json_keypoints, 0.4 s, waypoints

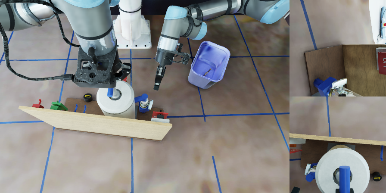R 594 -55 381, 0 1 -100, -8 -100 -1, 17. L 516 116 190, 63 -22 -74, 70 -25 67, 0. Camera 849 21 817, -42 6 -91, 5 100 4
{"right": {"points": [593.8, -55.2, 501.1, 595.7, -36.2, 381.3, 592.8, -72.8, 381.0]}, "left": {"points": [440.0, 142.8, 279.5, 522.7, 113.5, 197.0, 508.6, 118.6, 183.5]}}

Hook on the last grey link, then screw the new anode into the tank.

{"right": {"points": [593.9, -55.9, 485.9, 595.0, -45.1, 365.9, 593.4, -65.3, 365.8]}, "left": {"points": [440.1, 142.8, 279.7, 522.7, 113.6, 197.1, 508.7, 118.6, 183.7]}}
